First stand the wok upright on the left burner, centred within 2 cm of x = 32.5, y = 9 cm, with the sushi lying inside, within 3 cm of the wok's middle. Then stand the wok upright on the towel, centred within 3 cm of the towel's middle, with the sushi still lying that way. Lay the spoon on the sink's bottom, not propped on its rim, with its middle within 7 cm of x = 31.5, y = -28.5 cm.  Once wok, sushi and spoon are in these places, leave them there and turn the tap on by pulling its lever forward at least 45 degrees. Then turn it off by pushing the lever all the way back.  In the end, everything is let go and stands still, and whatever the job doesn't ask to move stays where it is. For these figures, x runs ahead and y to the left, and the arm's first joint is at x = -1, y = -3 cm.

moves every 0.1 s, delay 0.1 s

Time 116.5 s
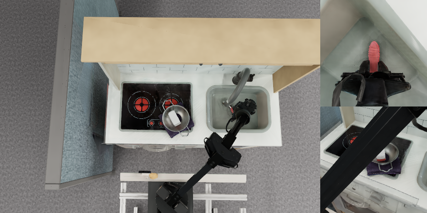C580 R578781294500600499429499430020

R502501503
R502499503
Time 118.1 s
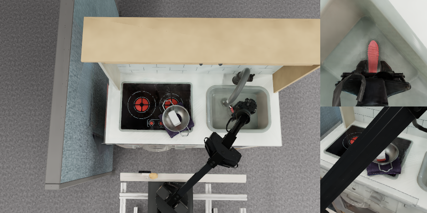C580 R577779295498600500428499431029

R511450519516516510500
R516446526519521512500
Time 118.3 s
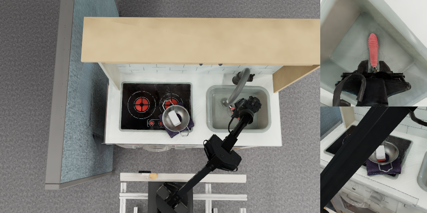C580 R577771298491599509423499437026

R518451533519520512500
R518459537519519511500
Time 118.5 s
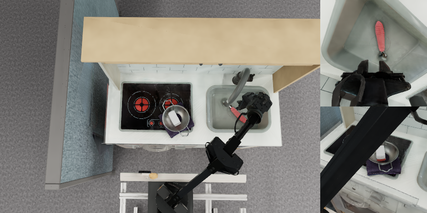C580 R580760305485596525415500448026

R517467534517516508500
R514477528513514507500
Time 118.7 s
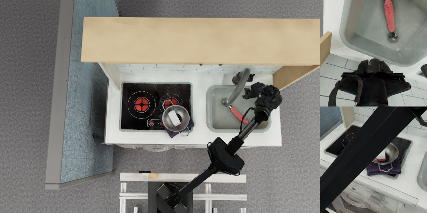C580 R583751314483590541409502459026

R507484522509509506500
R502488517507505504500
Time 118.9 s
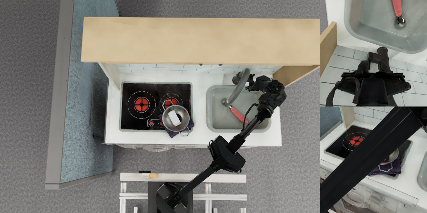C580 R586746320484585550406501467026

R500495508503503503500
hold
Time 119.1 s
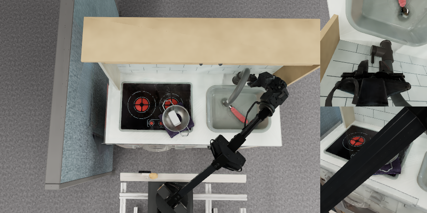C580 R586744323484582554405501470026

hold
hold
